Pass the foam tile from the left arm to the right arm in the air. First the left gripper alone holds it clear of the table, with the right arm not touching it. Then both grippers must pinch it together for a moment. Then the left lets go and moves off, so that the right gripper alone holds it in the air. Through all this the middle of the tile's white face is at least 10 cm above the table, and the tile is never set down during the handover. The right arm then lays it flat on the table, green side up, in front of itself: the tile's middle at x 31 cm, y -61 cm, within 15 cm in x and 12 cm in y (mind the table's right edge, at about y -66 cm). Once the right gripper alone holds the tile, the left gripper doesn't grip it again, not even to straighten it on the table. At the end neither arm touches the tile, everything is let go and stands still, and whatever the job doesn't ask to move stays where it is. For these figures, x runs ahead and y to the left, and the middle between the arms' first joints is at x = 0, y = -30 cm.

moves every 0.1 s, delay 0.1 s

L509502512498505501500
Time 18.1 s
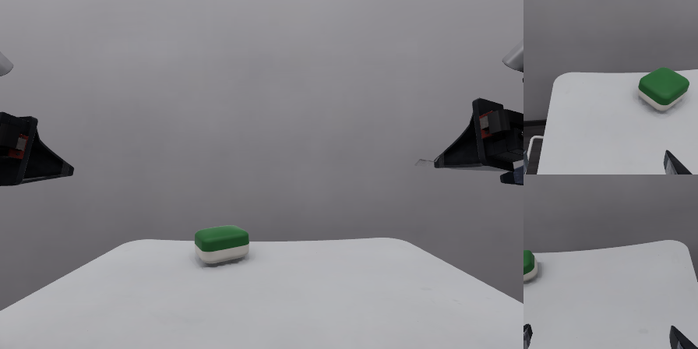C502 R560500319482529594597520513088 L434499322517526595598497483088

L517503525497511503500
L517495523500511502500
L519486526504512501500
L521491531502512502500
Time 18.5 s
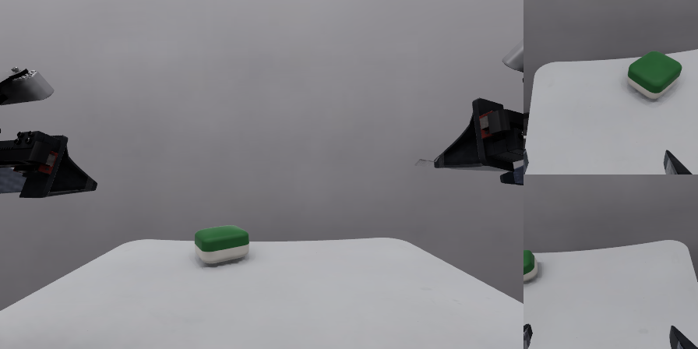C502 R560500319482529594597520513088 L438503328526535590596498473088

L524496534501514502500
L515492523504509501500
L515494522503509501500
L519500527500511502500
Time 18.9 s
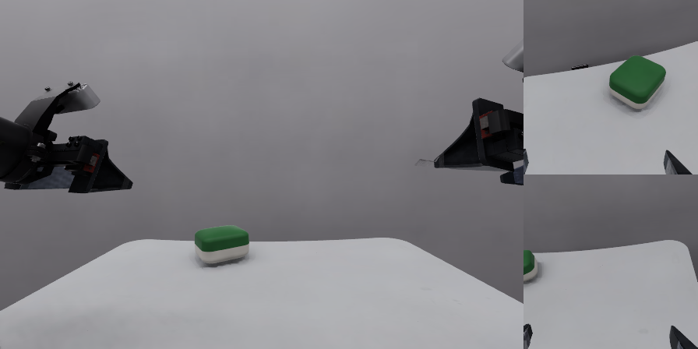C502 R560500319482529594597520513088 L445504338537538585592499461088

L523503532499514503500
L515499521501510502500
L515502520500510502500
L518506525499512502500
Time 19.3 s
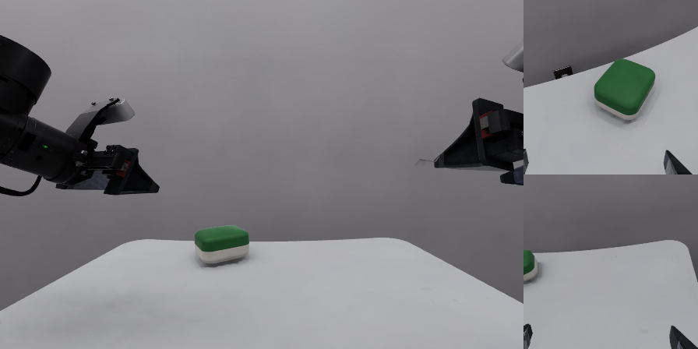C502 R560500319482529594597520513088 L451506347545542579587500450088

L522509530498514503500
L515505518499510502500
L514508517498510502500
L518512522496513503500
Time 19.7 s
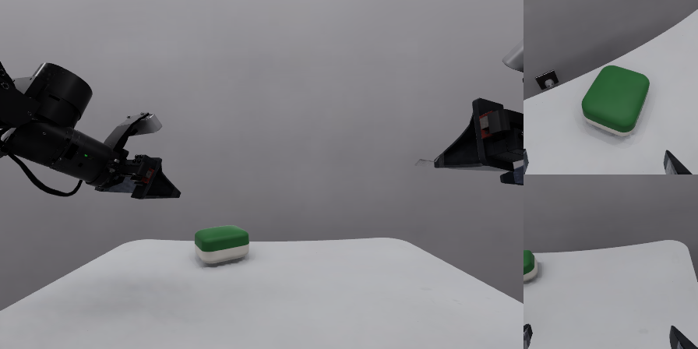C502 R560500319482529594597520513088 L457509357554546571579501439088

L520514524496514503500
L518515521496515503500
L516515517496514503500
L514513514496513503500
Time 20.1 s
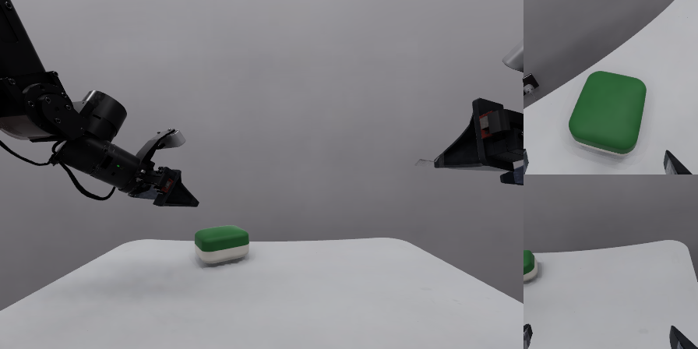C502 R560500319482529594597520513088 L464515366563551559568500427088

L511510510497510502500
L509509506498509501500
L507509504498509501500
L506507504498508501500
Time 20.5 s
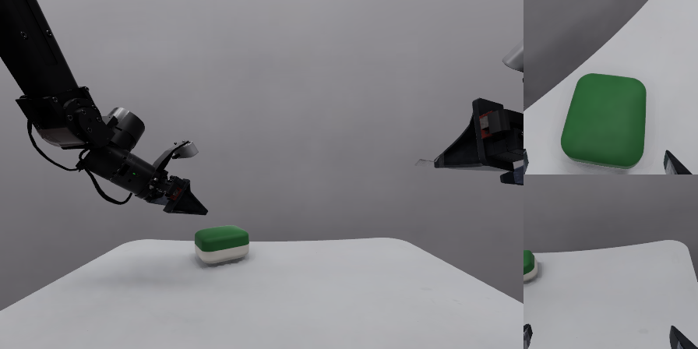C502 R560500319482529594597520513088 L467519371567555549560500420088

L505505503498507500500
L505504502498506500500
L504505502498506500500
L504504502499506500500
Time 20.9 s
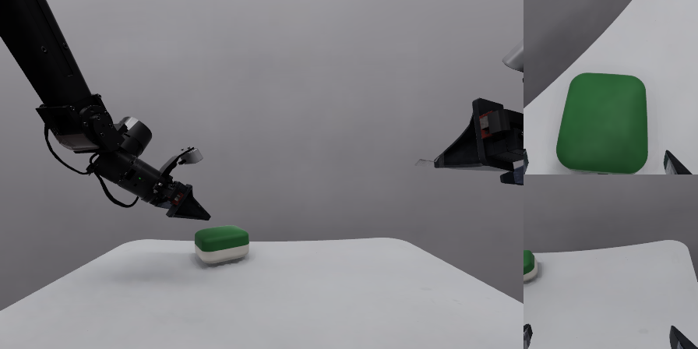C502 R560500319482529594597520513088 L469522373569558543554498416088

L504504502499506500500
L504501500499504500500
L502499499
L502498499
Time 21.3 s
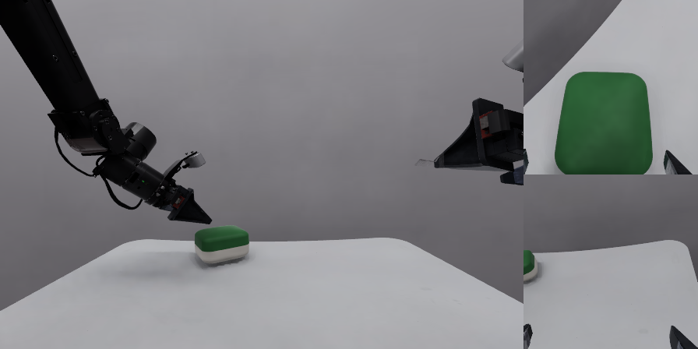C502 R560500319482529594597520513088 L469524374570559540550498414088

L502498499
L502498499
L502498499
L501498499
hold
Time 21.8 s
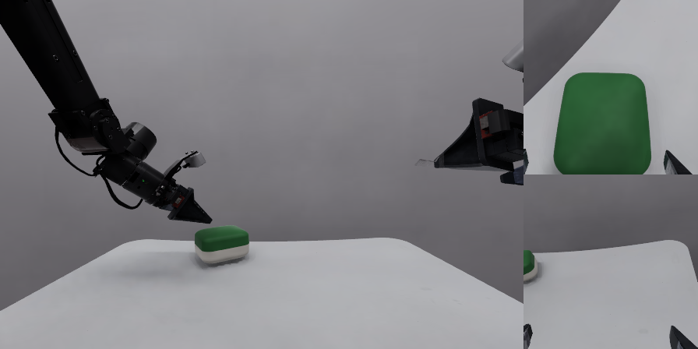C502 R560500319482529594597520513088 L470524374571559539550498413088

hold
hold
hold
L510505505501500498500
L520510510502500497500
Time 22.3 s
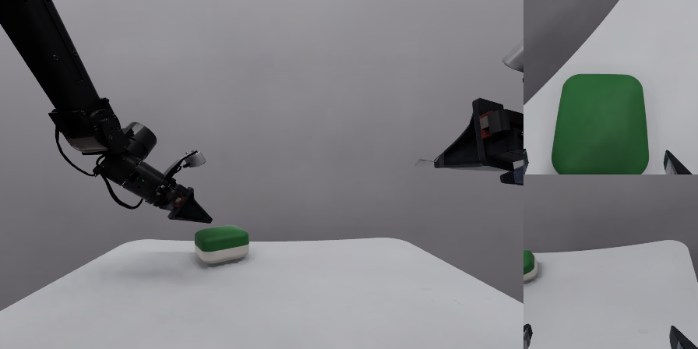C502 R560500319482529594597520513088 L470523374571559538549497413088

L520517510502500497500
L513519508502499498500
L505515506502498499500
L501512505502498499500
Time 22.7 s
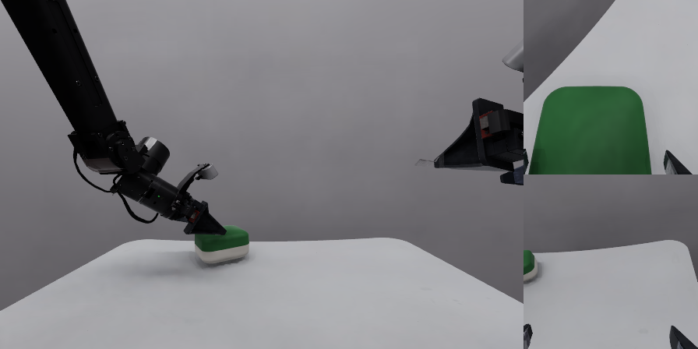C502 R560500319482529594597520513088 L476530376574556538547497412088

L499511504
L499513502
L499508501
L499507501
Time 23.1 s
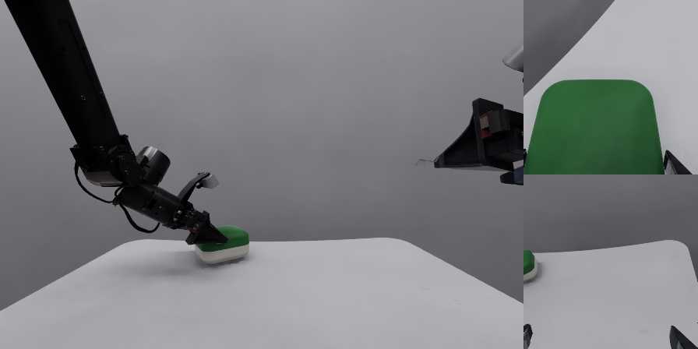C502 R560500319482529594597520513088 L477534377574555539548498412088

L499507501
L499509501
L499506501
L499506501
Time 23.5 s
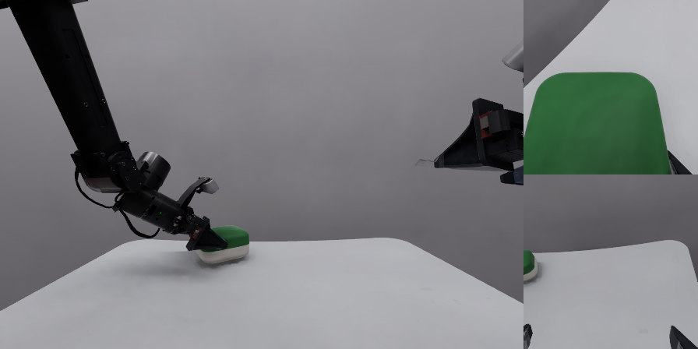C502 R560500319482529594597520513088 L477537377574555539548498412088

L499507501
L499506501
L499502501
L499500501500499500481
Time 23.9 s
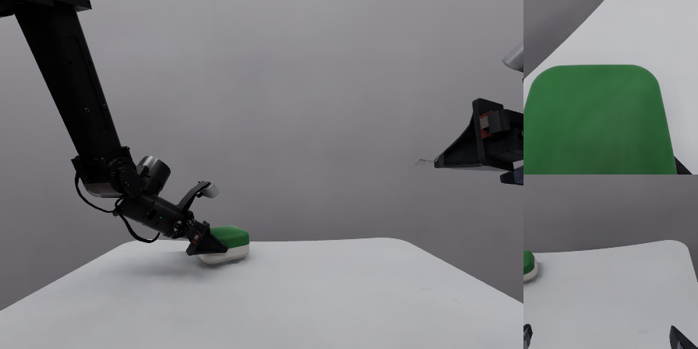C502 R560500319482529594597520513088 L477539377574555539548498412088

L499500501500499500481
L500500501500499500488
L500501501500499500491
L499501501500499500491
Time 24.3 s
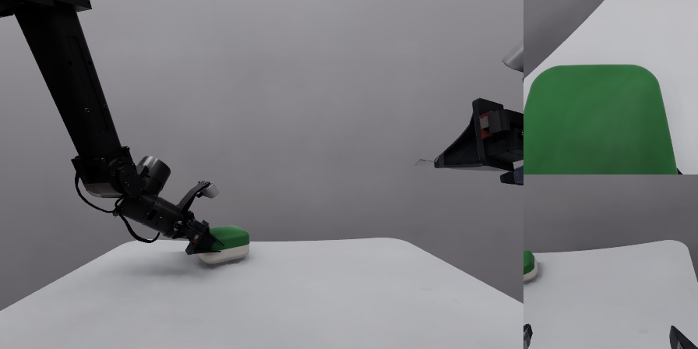C502 R560500319482529594597520513088 L477539377574555539548498412078

L499500501501499501491
hold
hold
hold
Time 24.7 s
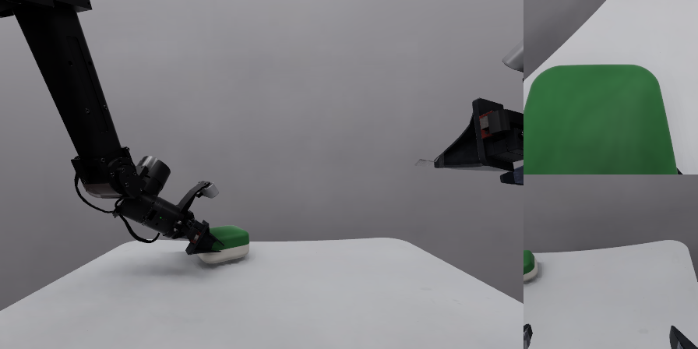C502 R560500319482529594597520513088 L477539377574554540549498413078

hold
R492499509500493498500 L500494499
R485497518499485496500 L500487499
R479490523502480495500 L503481496500504500490
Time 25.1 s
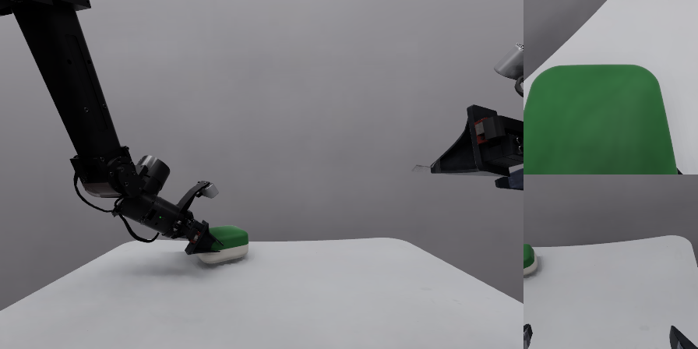C502 R559503321478533592597519516088 L476538377573555541550499413078

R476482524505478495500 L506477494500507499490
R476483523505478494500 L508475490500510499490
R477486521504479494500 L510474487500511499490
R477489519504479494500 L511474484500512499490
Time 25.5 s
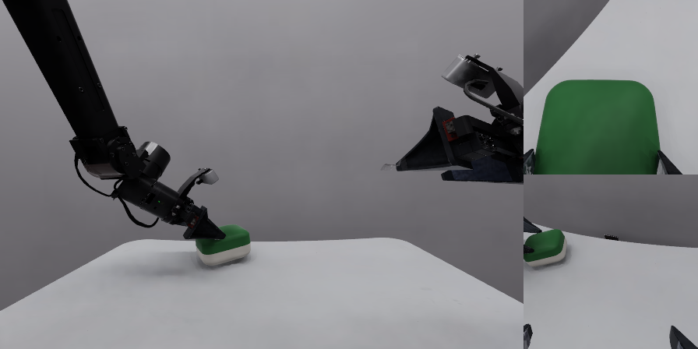C502 R551501329457536583590514540088 L477531375574556536545499411073

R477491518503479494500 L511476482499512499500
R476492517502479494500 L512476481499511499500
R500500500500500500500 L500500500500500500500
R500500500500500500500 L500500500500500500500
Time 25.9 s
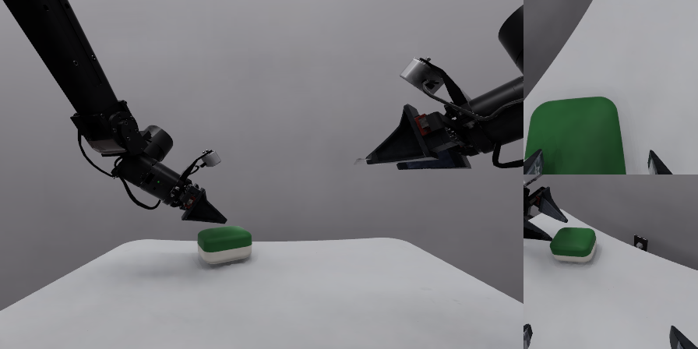C502 R544498335442538572580508560088 L480523371577556529535499406068

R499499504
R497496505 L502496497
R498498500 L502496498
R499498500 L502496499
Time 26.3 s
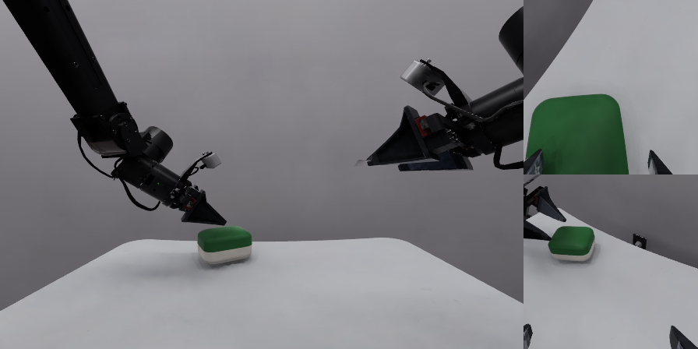C502 R544499336443538572580509559088 L479524371577557529536499407068

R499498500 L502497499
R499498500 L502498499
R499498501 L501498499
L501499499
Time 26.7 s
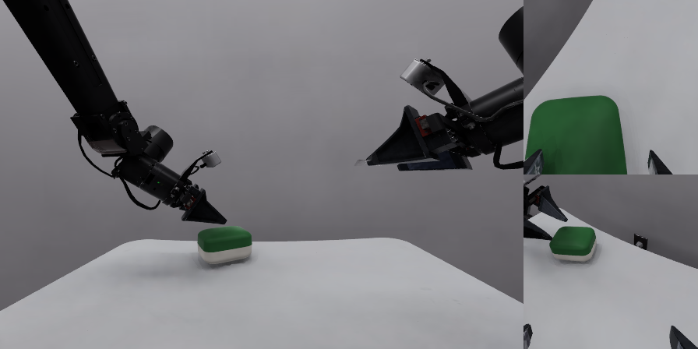C502 R544498336442538572580509559088 L479524371577557529536499407068

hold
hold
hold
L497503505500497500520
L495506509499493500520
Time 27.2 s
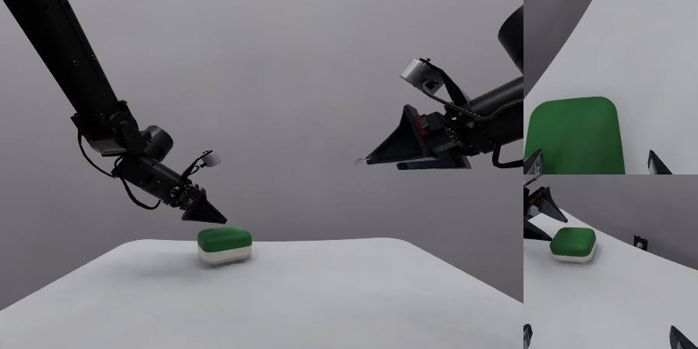C502 R544498336442538572580509560088 L479523371577557529535499406072

L492509513499491501511
L490514514498489502500
L494522510498492502500
L499526507499495501500
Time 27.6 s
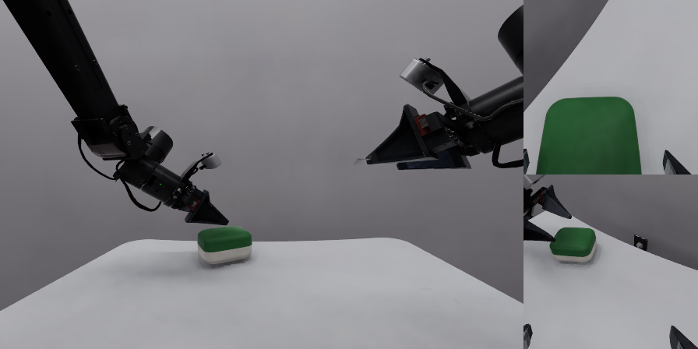C502 R544498336442538572580509560088 L478525374575557535543499410087

L500522504
L499518503
L499516502
L498517501
